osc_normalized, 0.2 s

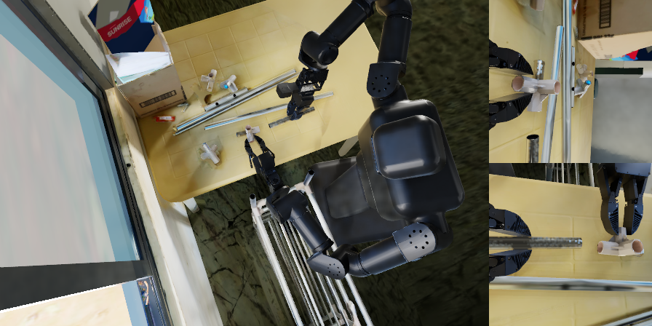R 241 -325 45, 27 26 -93, 20 -96 -21, 21. L 423 -253 27, 23 -93 -31, -97 -24 2, 29. Camera 525 188 1382, -4 -25 -97, -98 17 0

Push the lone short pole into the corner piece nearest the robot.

[0.000, 0.000, 0.000, 0.000, 0.000, 0.000, 1.00, -0.042, 0.010, -0.005, -0.001, -0.001, -0.017, 1.00]
